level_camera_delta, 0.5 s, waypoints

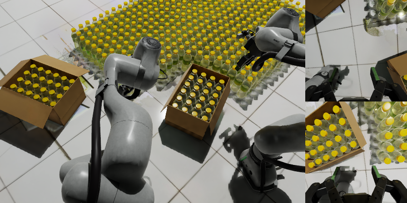R 471 871 821, -24 97 4, 78 16 61, 80. L -87 857 627, -27 96 7, 78 18 60, 79. Camera 1191, 1 82 57, 100 -2 0

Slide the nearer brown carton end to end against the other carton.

R459559526468454505499 L665560509467452501501
